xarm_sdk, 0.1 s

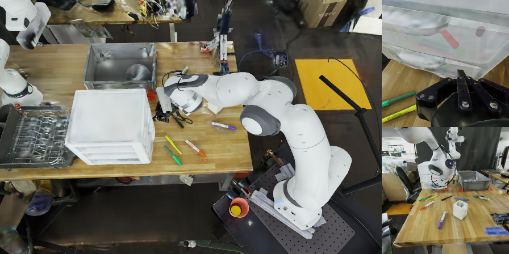R 695 265 100, 27 70 -66, 93 -36 -1, 0. Camera 114 499 1229, 34 -28 -90, -62 -78 1
arm.set_servo_cartesian([695.2, 265.1, 99.7, -179.3, -48.7, 68.2])
arm.set_gripper_position(0)

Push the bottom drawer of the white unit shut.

arm.set_servo_cartesian([697.0, 265.9, 95.0, -179.6, -47.6, 67.3])
